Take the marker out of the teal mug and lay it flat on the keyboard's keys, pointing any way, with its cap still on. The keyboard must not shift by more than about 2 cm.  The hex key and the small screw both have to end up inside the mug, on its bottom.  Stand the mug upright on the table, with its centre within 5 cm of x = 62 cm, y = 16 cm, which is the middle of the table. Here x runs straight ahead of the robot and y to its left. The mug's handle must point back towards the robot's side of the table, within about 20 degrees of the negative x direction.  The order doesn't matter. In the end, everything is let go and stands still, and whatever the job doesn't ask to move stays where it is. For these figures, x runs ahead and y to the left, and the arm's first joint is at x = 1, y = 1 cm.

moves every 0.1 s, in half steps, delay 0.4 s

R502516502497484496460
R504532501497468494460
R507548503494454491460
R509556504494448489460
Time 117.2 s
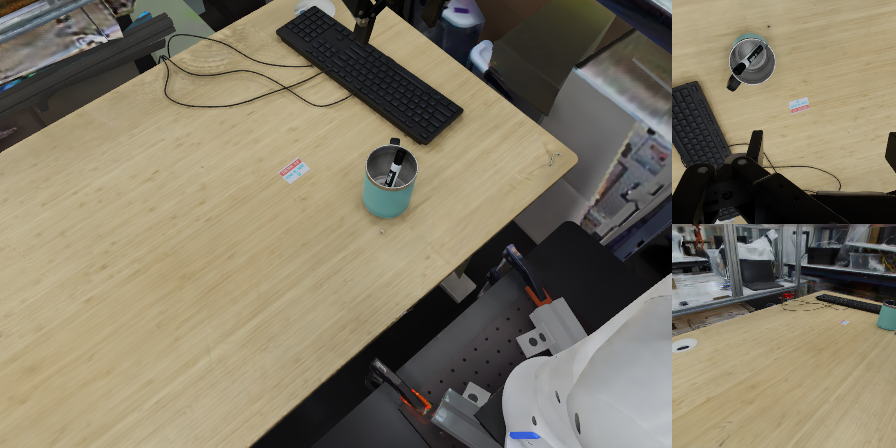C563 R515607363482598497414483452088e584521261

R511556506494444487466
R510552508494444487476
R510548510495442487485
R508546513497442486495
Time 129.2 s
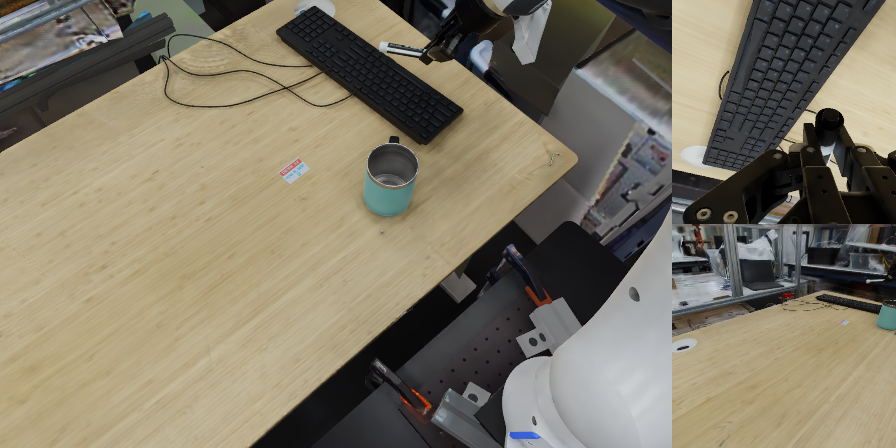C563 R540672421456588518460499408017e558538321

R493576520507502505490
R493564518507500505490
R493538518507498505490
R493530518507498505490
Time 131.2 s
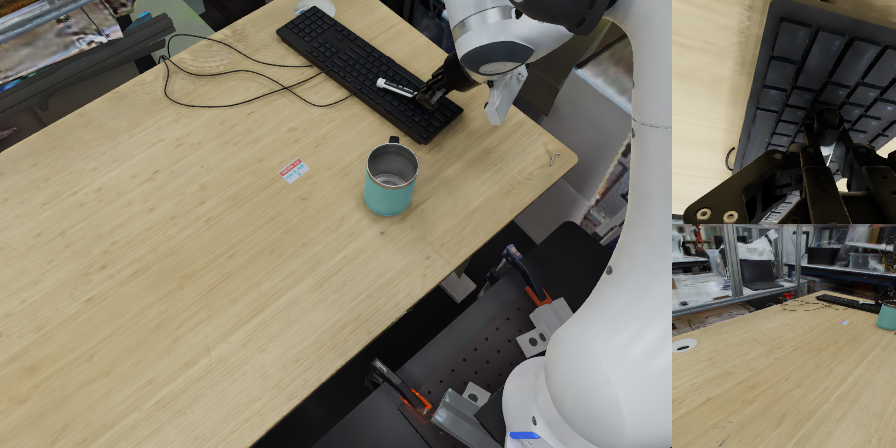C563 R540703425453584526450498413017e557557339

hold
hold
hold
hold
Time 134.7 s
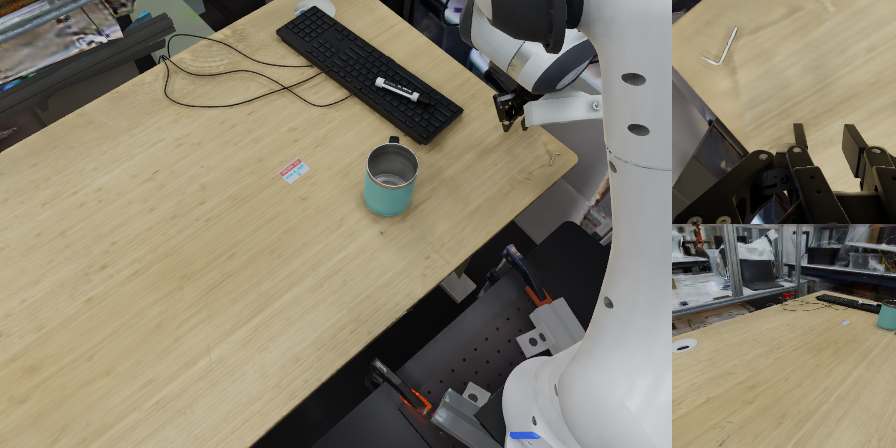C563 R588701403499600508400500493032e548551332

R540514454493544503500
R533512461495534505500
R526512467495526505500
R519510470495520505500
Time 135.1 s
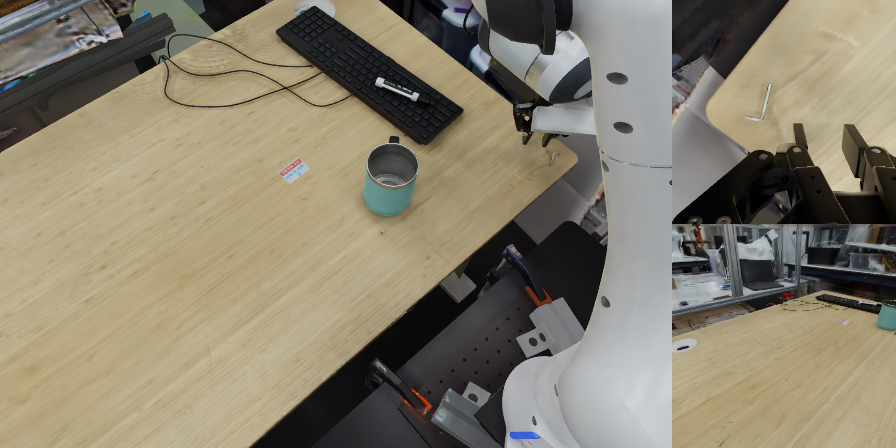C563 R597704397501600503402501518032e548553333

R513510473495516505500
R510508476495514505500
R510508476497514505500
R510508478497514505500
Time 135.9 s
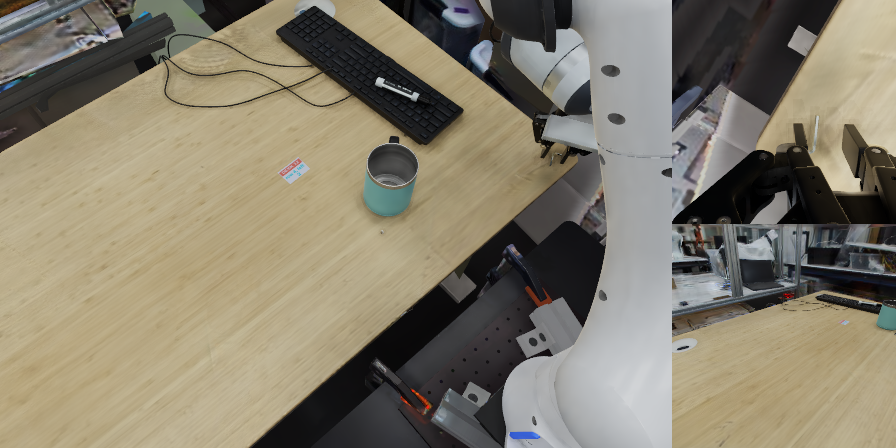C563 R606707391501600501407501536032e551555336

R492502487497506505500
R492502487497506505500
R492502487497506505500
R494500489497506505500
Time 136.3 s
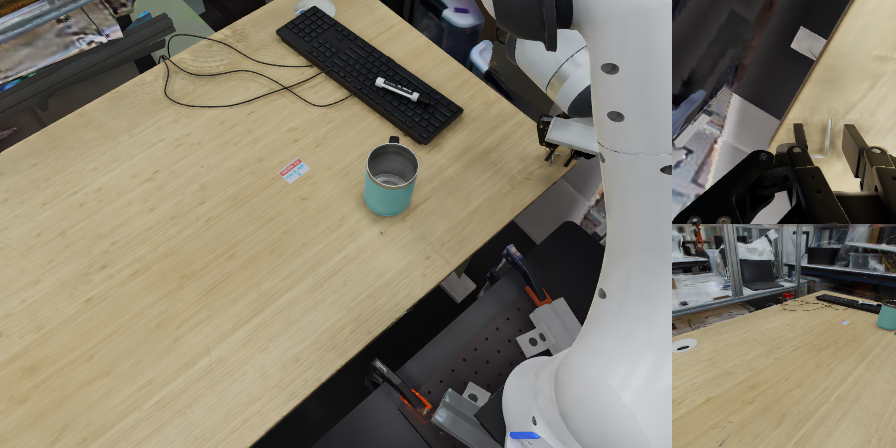C563 R607708390502600501408501538032e551556336

R497500493
R499498494
R500496498
R498496498
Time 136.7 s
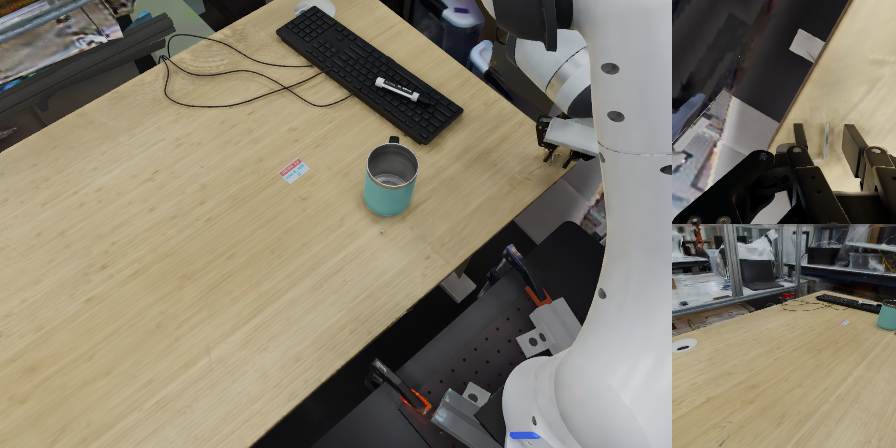C563 R607708389501600500408500540032e551556337

R498496498
R498496500
R498496500
R498496500
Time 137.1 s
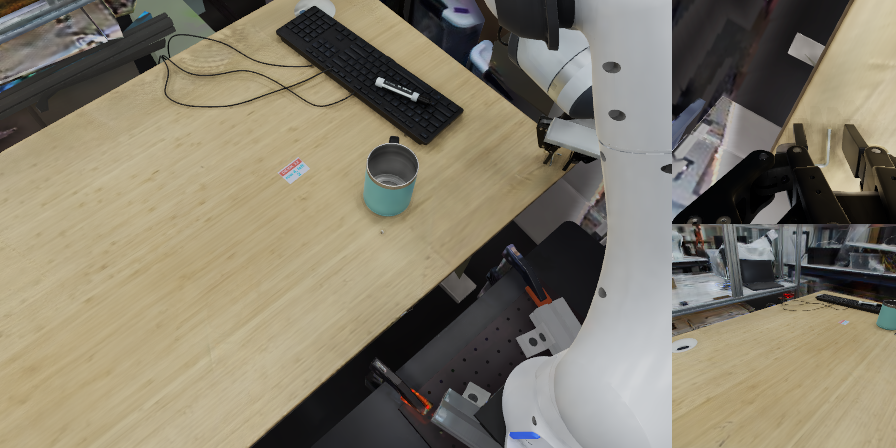C563 R607708388499600500409500542032e552556337

R498496500
hold
hold
hold
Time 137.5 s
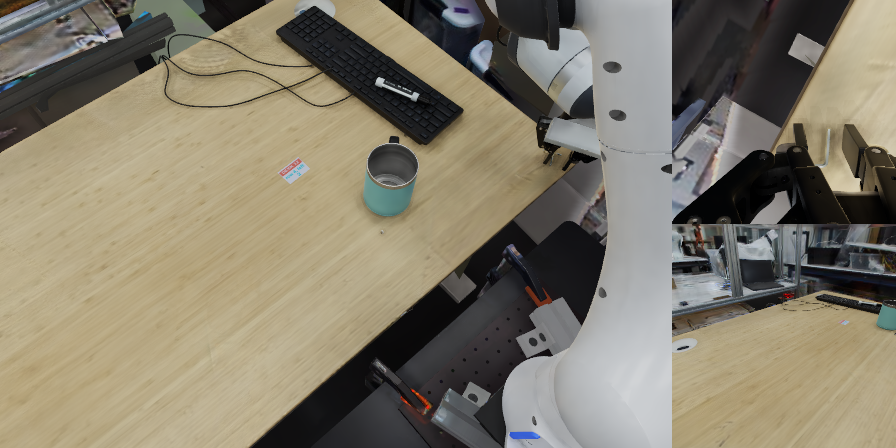C563 R607708388500600499409500541032e552556337

hold
hold
R498506502
R497510507
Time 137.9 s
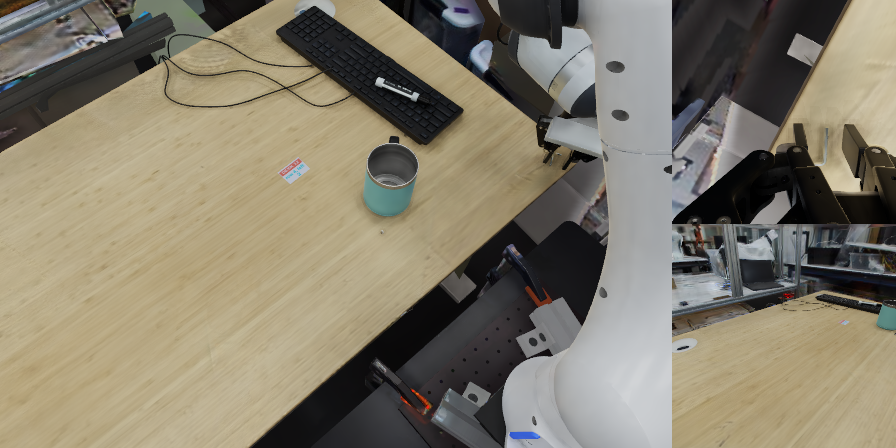C563 R606708388499600499409499541032e552555336

R498512509
R501516508502500498488
R504518509502500498488
R506520511502500498491
R510522512
R511524514
R513528514
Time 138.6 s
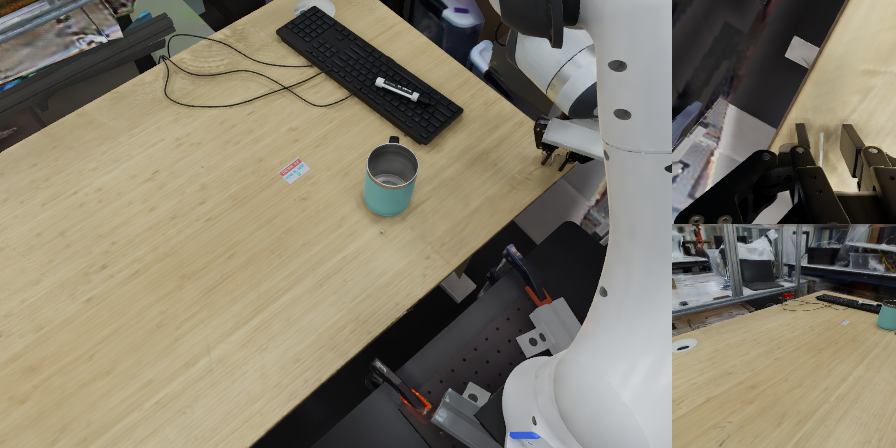C563 R605709388498600499409499541024e552555336

R513526514503500493500
R515522514503500493500
R515520516503500493500
R515518516503500493500
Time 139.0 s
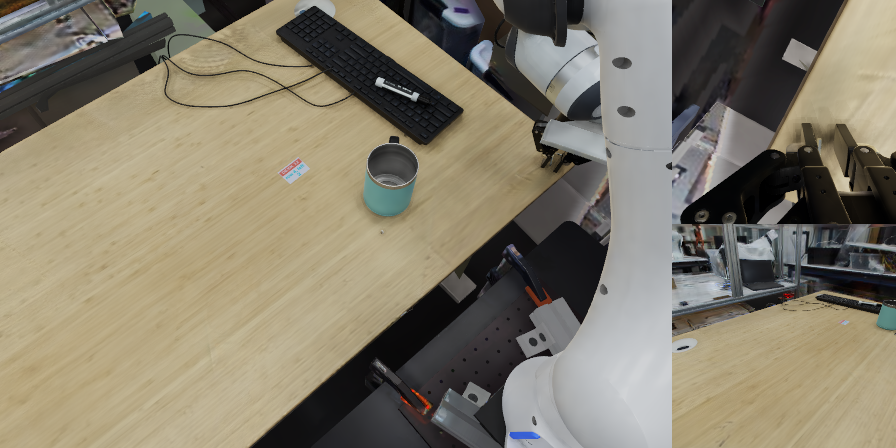C563 R604710387497600499409498541020e553555337

R515518516503500493500
R515518514503500493500
R514518512503500493500
R500500500500500500500
hold
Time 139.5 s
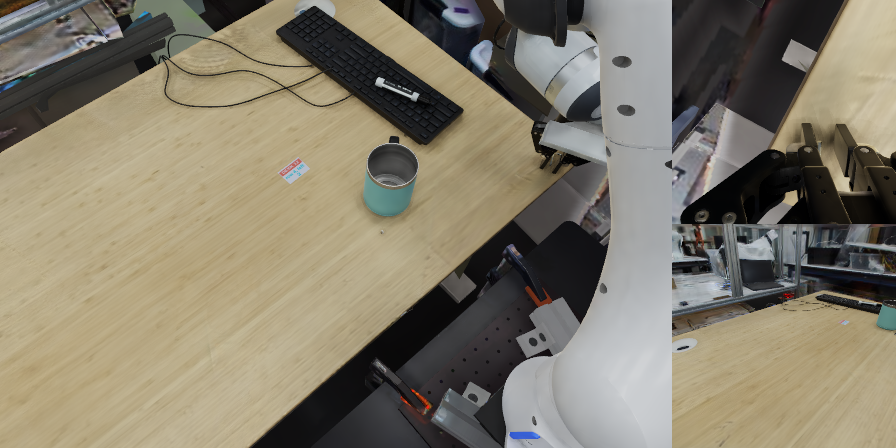C563 R604710387497600498409498541020e554556337

hold
hold
R500500498500500500480
R500498498500500500480
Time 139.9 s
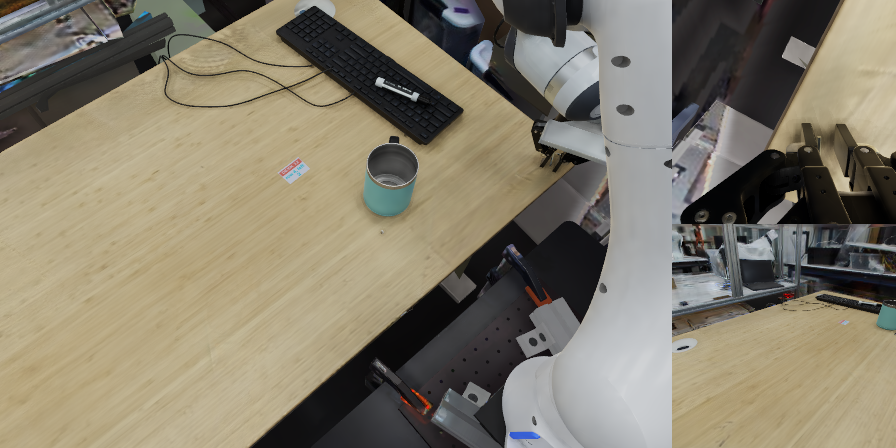C563 R604710388497600499409498542020e553556337

R500498498500500500483
R498498498500500500493
R500498498500500500495
R500498498500500500495
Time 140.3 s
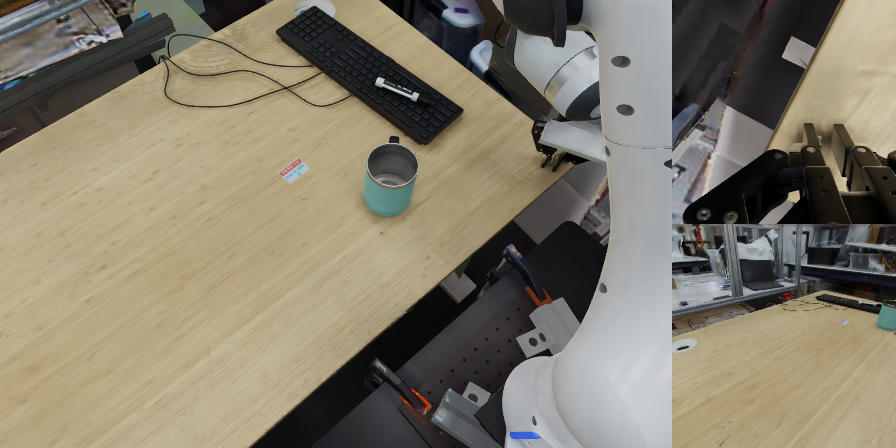C563 R604710388497600499409498542012e554556337

R488476510500494498495
R475456521501490496495
R454444535501476496495
R435440543501462496495
R425444543502454498495
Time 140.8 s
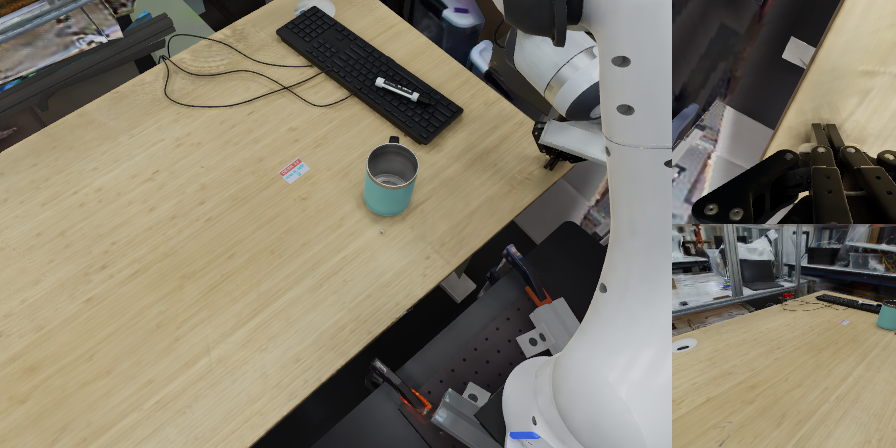C563 R604710388497600499409498542005e553556337

R422452539500448500495
R426456530500444500495
R431458521500442500495
R431460511498442500495
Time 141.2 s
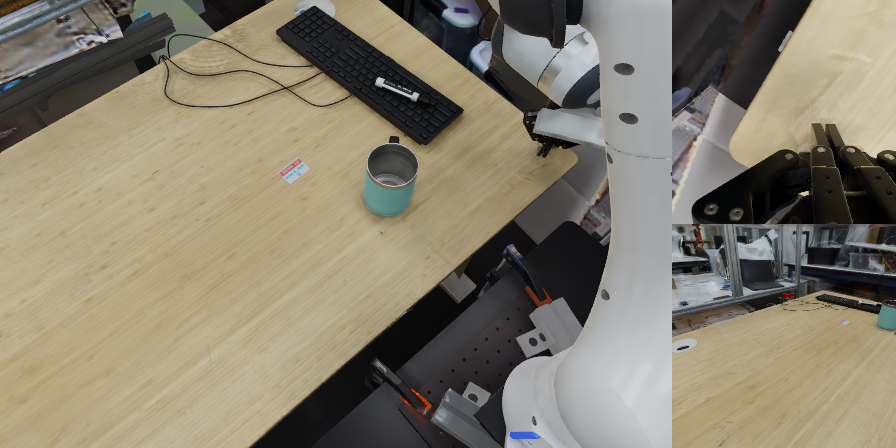C563 R598705394499600500404499530005e551553334

R429460501498440502495
R427458489498440502495
R427458477498440502495
R429456466498440502495
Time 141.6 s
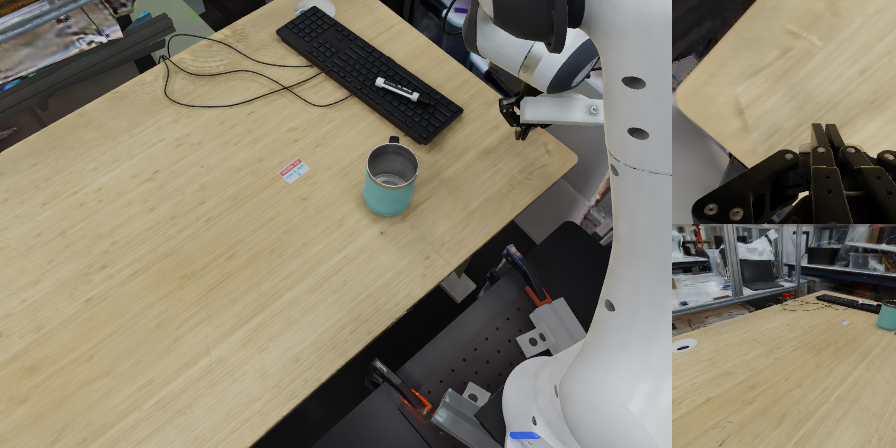C563 R587700399500600500400500504005e548549330

R430456460498440502495
R431454456500440502495
R432454452500440500495
R434454449502438500495
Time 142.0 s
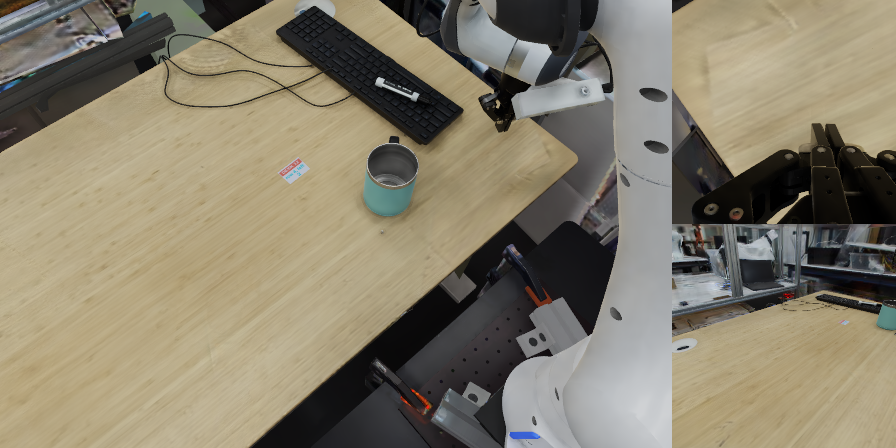C563 R577695400500600500403500475005e546546326

R434456449502438500495
R434456449502440502495
R436456449502440502495
R436456451502440502495
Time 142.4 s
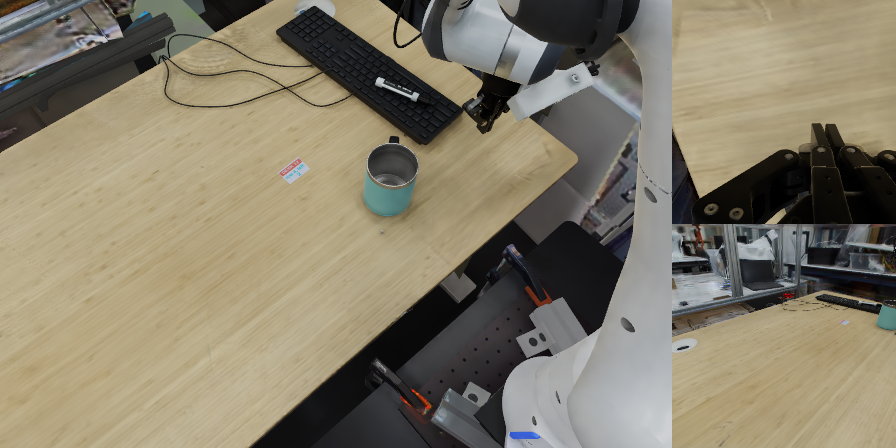C563 R567691395500600498414499449005e547540320

R436456451504440501495
R436458451504440501495
R434458449504440501495
R434458449503440504495
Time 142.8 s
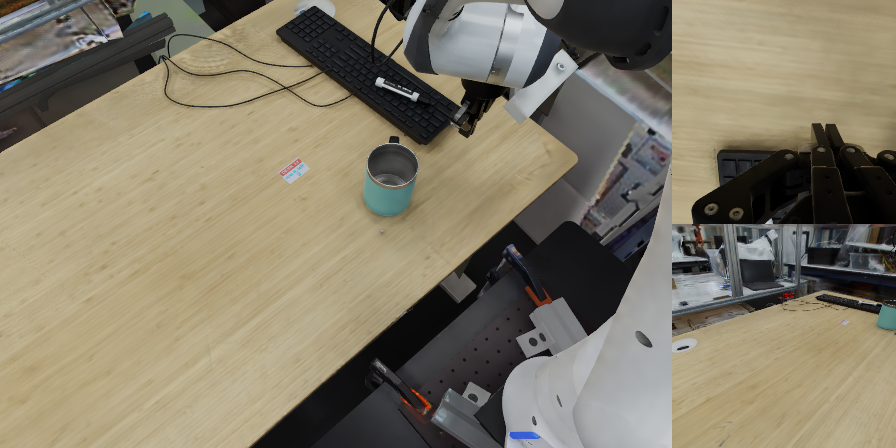C563 R557686389500600498433499426005e548535313

R434458449503440504495
R436460451503440504495
R436460449502440502495
R433470447500440502495
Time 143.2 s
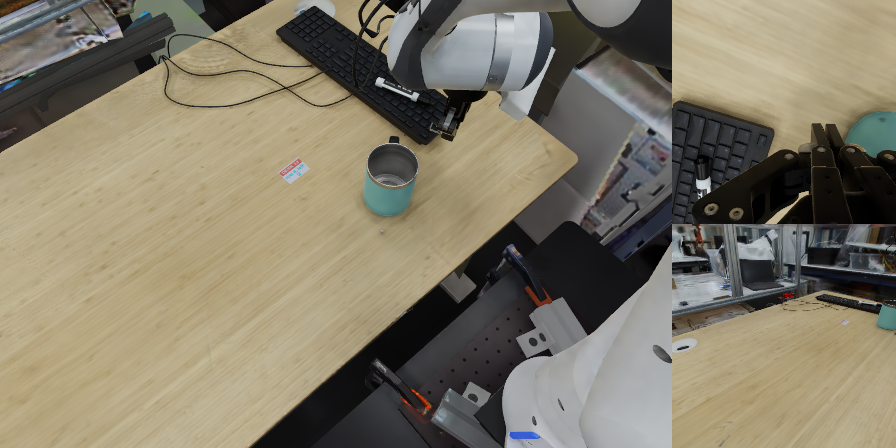C563 R547681384501600498457499410005e551530306

R431478448500440502495
R436508451498446502495
R443536458498452502495
R462550470500466500495
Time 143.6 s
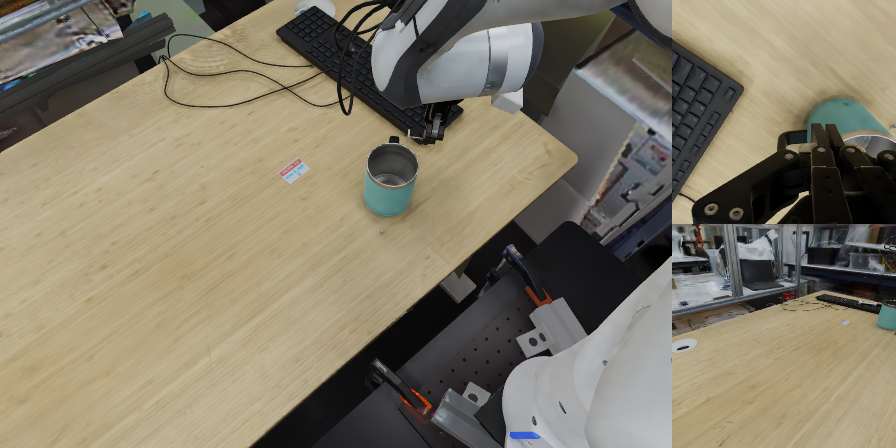C563 R538676378501600500484500401005e554526300

R477558486500480500495
R489562496502488500495
R494560503502492500495
R499544508
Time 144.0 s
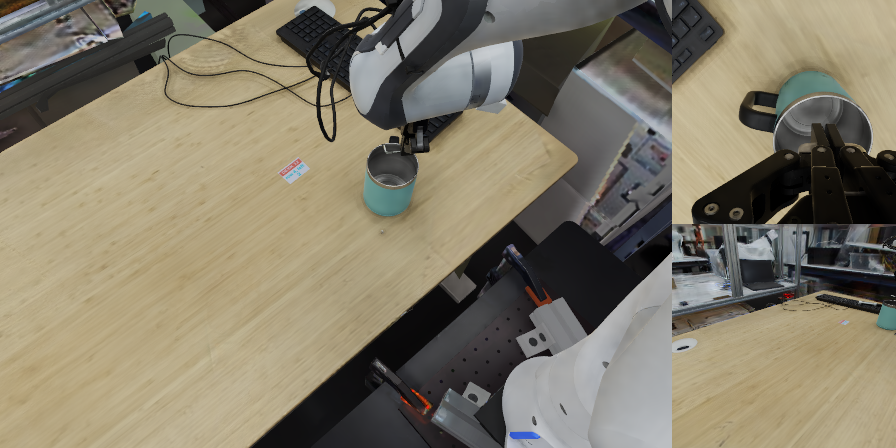C563 R528676372500600499510499400005e554526297

R498540513
R497534515
R494534513
R496532513
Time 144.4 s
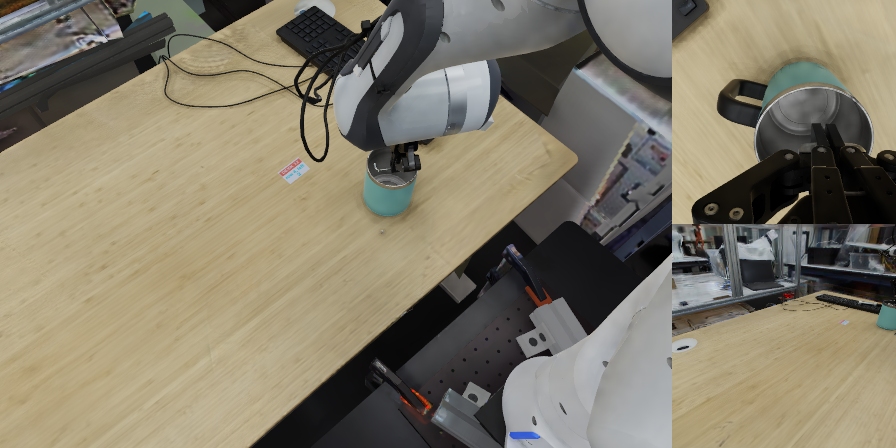C563 R525684369499600499515499401005e548528301

R496530513
R496528513
R496528513
R496528511
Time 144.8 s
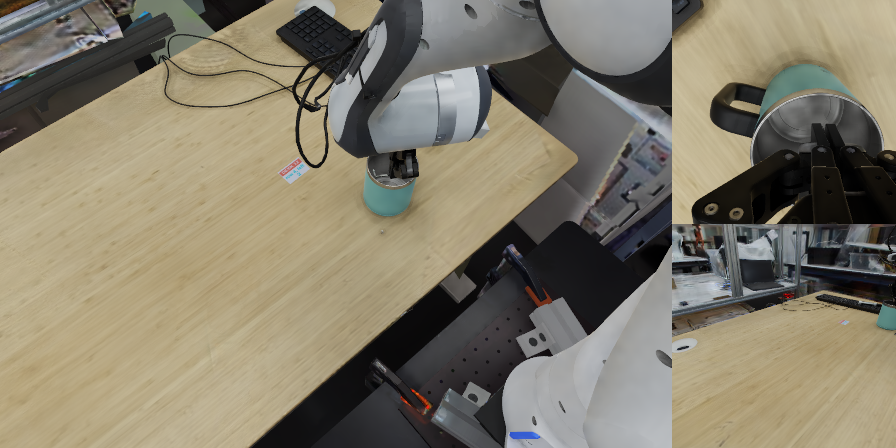C563 R525688369500600499516499401005e545531304

R498522511
R498516511
R498510513
R498508513
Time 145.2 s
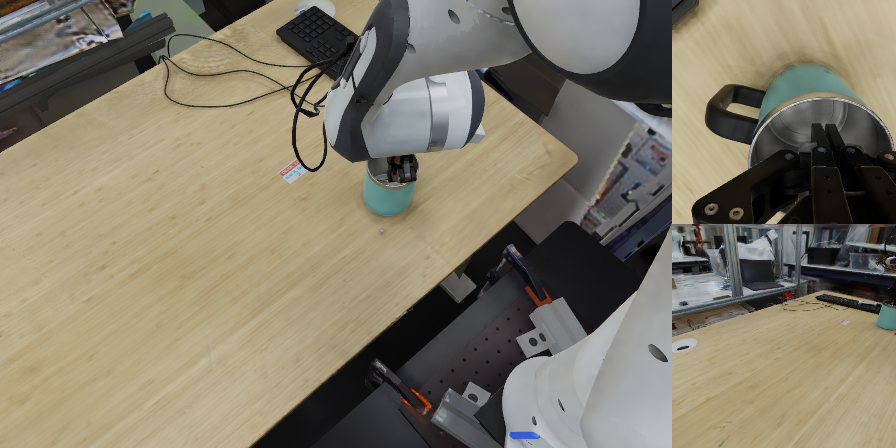C563 R525691369500600499516499401005e543533306

R498506511
R500506510
R499506508
R499506506
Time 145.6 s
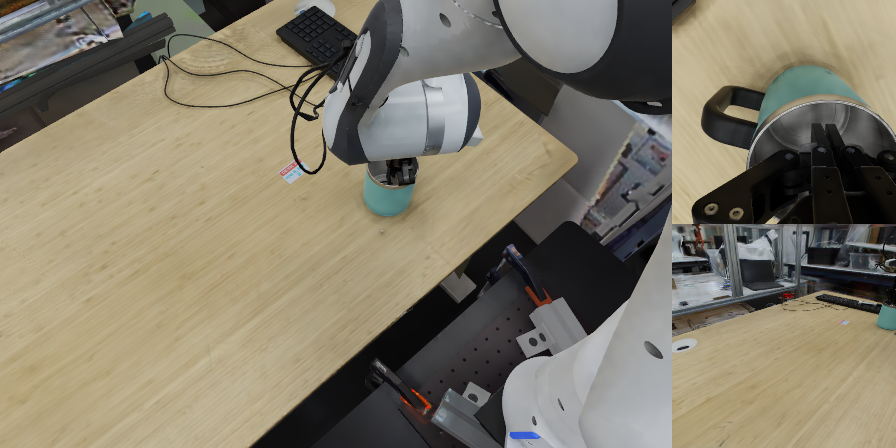C563 R524693369500600499516499401005e542534307

R501504504
hold
hold
hold
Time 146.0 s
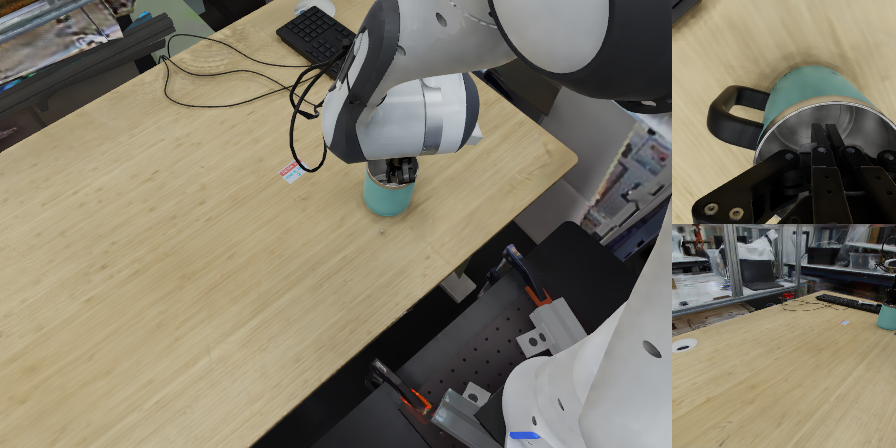C563 R524693370500600499517499401005e542534308

hold
hold
hold
hold
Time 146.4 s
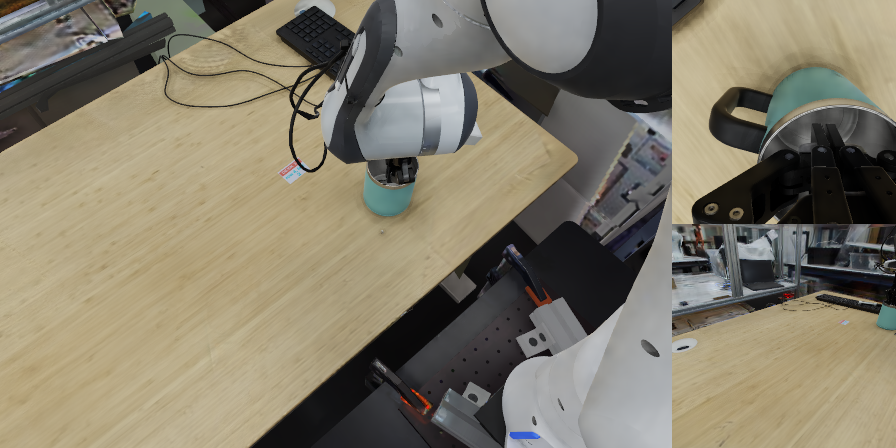C563 R525694371500600500517500401005e541535308

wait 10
R500492498500500500514
R500488498
R500458498
R501432496500500498495
R502428491497496496490
R497430484496492499493
R495436483494490499500
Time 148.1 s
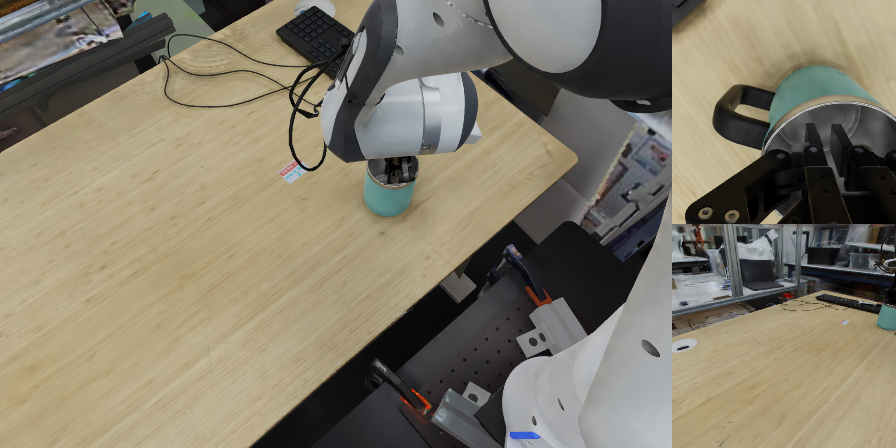C563 R524693371499600500517501402016e542534308

R497444482493488497500
R492458491495476497500
R486470499495462497500
R479482506495452495525
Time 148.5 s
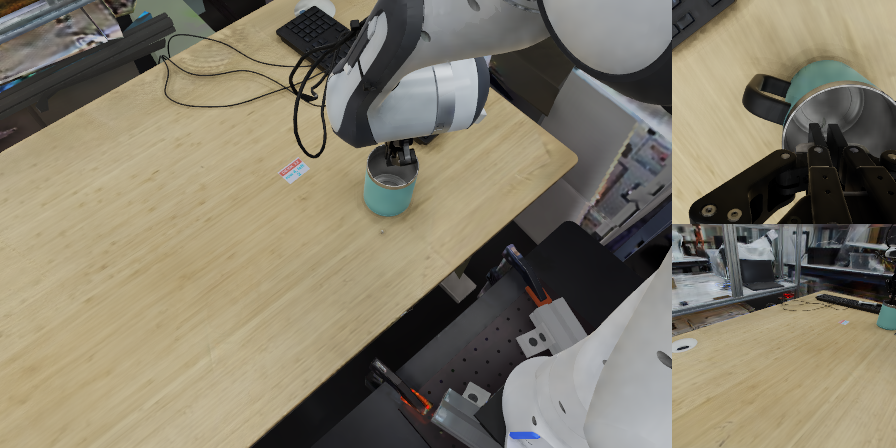C563 R523684374499600502521502402009e546530303

R476490515495446495525
R473506521495444495522
R476520525495444495513
R487540519495460493500
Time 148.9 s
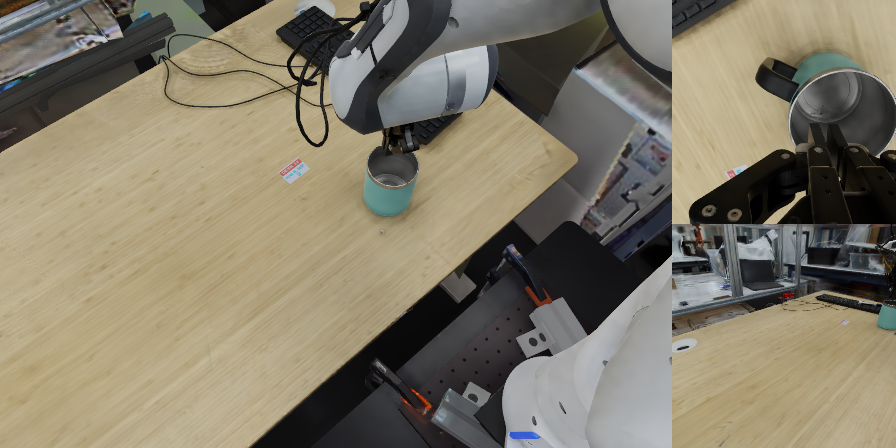C563 R521677375498600502533503406010e550527299

R494552513495476493500
R499556506495488495500
R499546506495494495500
R499540508
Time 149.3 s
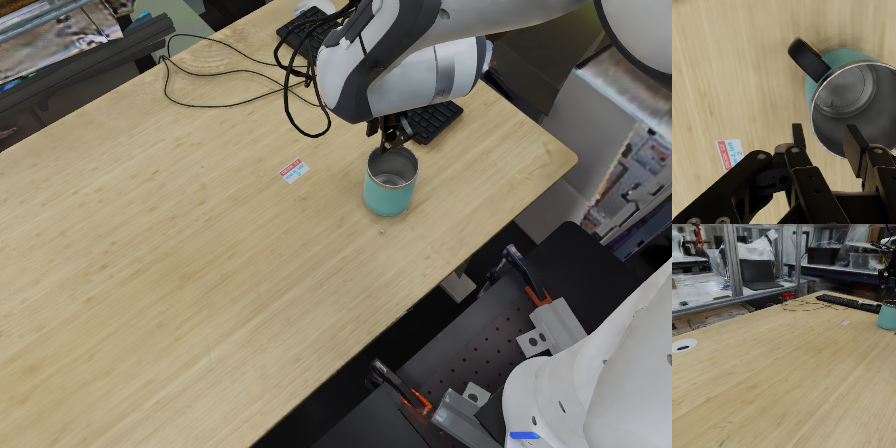C563 R517676377497600502557503418034e549528300

R498534509
R498532509
R499532508
R499532508
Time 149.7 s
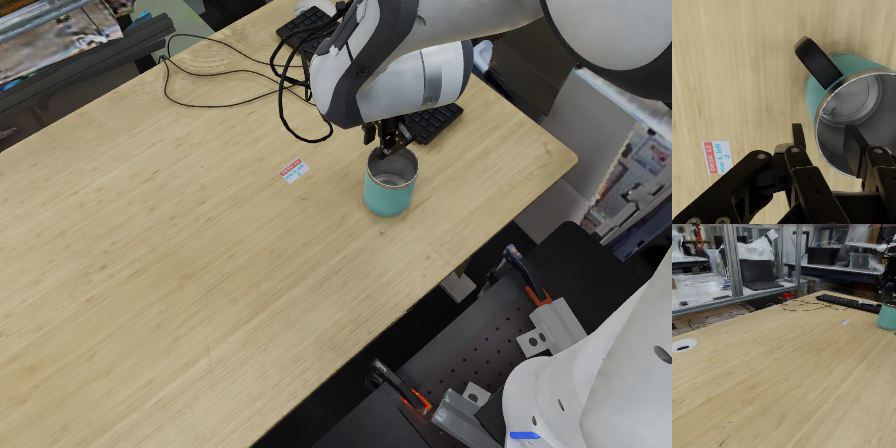C563 R517682378499600500563500422034e546531304

R499532508
R499528508
R499522506
R499518506
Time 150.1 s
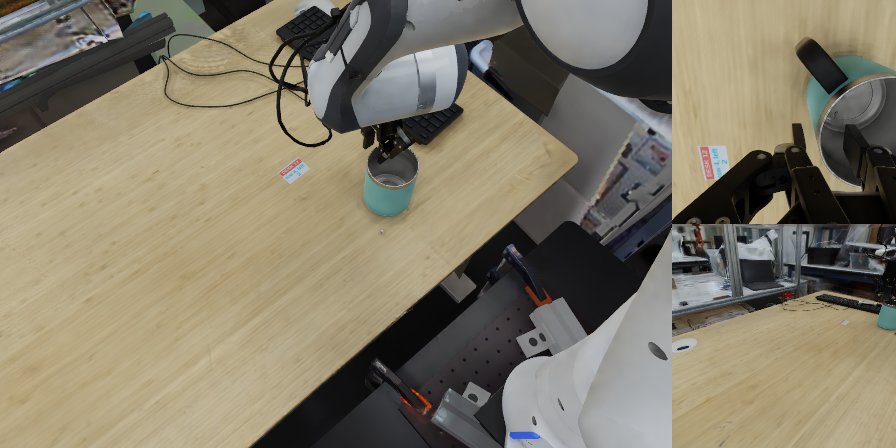C563 R517685378500600499563500423034e544532306

R497514507
R497512507
R499512506
R499512506
